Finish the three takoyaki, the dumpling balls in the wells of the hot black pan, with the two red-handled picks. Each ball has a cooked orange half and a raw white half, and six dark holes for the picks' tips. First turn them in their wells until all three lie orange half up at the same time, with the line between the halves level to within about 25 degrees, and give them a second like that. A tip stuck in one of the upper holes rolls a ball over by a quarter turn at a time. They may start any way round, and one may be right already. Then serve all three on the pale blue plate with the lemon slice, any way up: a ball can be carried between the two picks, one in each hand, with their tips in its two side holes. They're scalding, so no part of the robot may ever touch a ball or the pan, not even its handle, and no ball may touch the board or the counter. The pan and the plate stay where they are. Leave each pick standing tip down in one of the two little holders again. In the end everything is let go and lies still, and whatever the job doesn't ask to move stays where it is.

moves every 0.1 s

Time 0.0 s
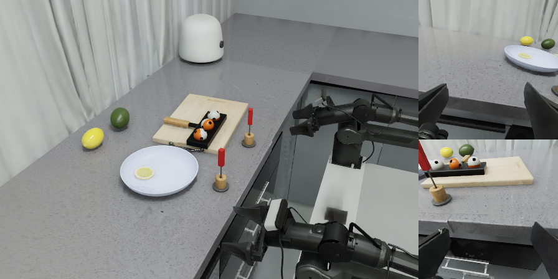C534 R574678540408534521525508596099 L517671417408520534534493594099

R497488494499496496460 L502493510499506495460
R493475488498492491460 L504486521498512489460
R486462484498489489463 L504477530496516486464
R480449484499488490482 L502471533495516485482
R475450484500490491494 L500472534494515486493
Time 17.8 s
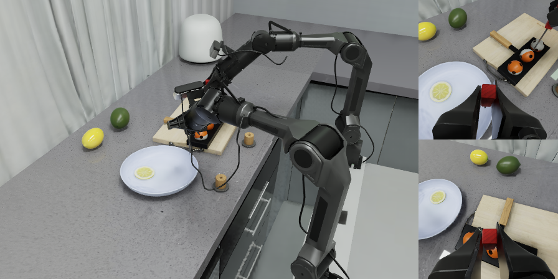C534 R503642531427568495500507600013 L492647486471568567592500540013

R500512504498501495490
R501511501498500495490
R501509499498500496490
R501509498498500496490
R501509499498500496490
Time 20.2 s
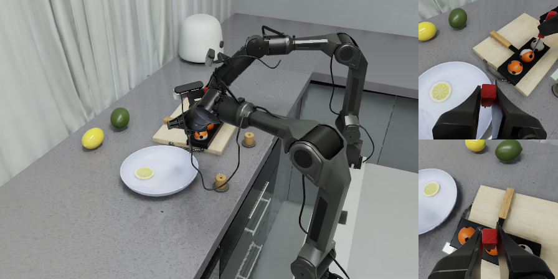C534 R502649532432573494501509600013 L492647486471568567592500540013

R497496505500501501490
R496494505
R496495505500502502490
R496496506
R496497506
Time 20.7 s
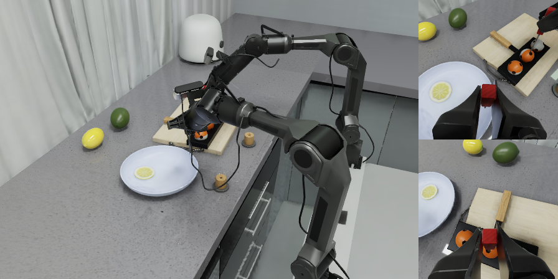C534 R501648534431573495502509600013 L492647486471568567592500540013

R495497507500502501490
R495498506
R495498506
R495499506500502501490
R495499505
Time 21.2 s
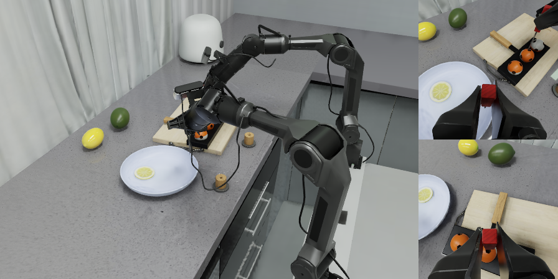C534 R499649536431573496504510599013 L492647486471568567592500540013

R495500505
R495500505501501500490
R496500503
R497498501
R499497500
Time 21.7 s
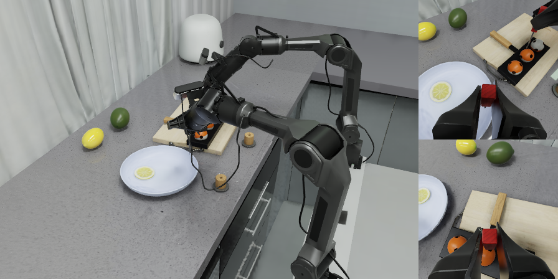C534 R497650537432573496505510599013 L492647486471568567592500540013

R499497500
R500497499
R500496499
R500494499
R500491500500500502490
R501489501500500503490
R501488502501501503490
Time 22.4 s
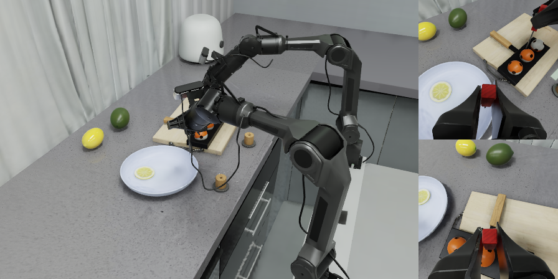C534 R497650537432573496505510599013 L492647486471568567592500540013

R501486503501501503490
R502484501501501504490
R503483498501500505490
R504483496501500505490
R504483495502500505490
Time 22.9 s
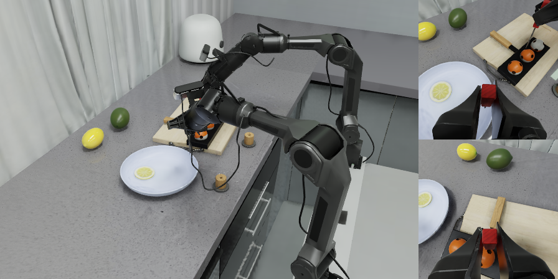C534 R497648537430571497505509599013 L492647486471568567592500540013

R504486495501500505490
R504488494502500505490
R504489492502499505490
R504489491502499506490
R504489490503499506490
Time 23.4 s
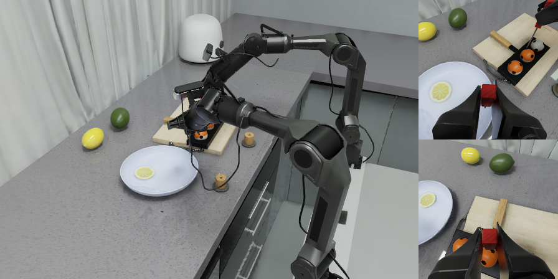C534 R498646535427569497503507600013 L492647486471568567592500540013

R504489490503499507490
R504489490503499507490
R504489492502499506490
R503490492502499506490
R503490492502499506490
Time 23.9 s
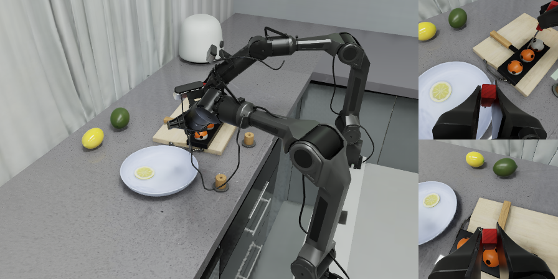C534 R500645532424565498501505600013 L492647486471568567592500540013

R503491491502499507490
R504491490502499507490
R504491490502498507490
R503491490502498507490
R503491490502498507490
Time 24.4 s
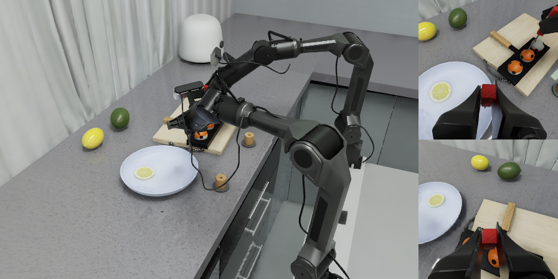C534 R501645529421562497499503600013 L492647486471568567592500540013

R503491490503498507490
R503490490503498507490
R502490493502499506490
R502491493501498506490
R502492492501498506490
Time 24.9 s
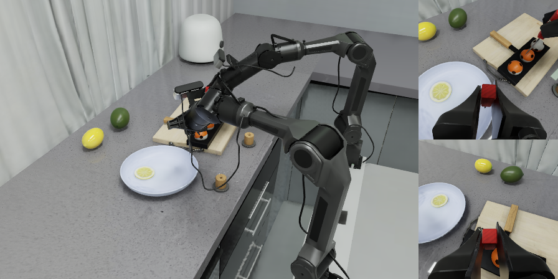C534 R502645526419558497497501600013 L492647486471568567592500540013

R503492490502497507490
R503492489502497507490
R503492489502497508490
R503492489502497508490
R502491490502497507490
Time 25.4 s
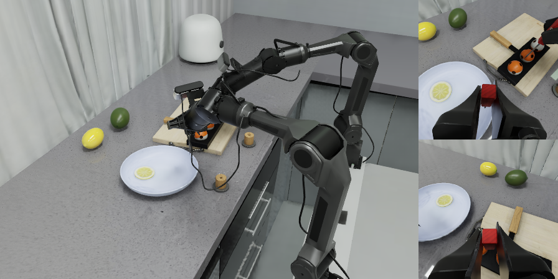C534 R503646523416554496494498600013 L492647486471568567592500540013

R501492490501497506490
R501493489501497505490
R501494489501497504490
R501494488501497504490
R501494489501497504490
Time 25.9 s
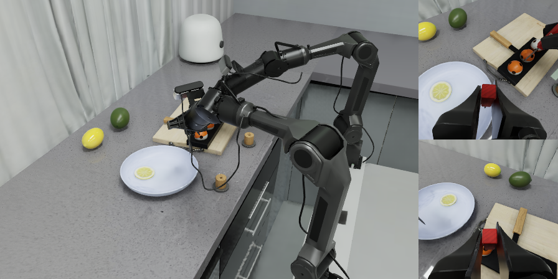C534 R504647520415553494491497600013 L492647486471568567592500540013

R501493492500498504490
R500492495500498504490
R500491497500499504490
R500492497500499503490
R500492497501499503490
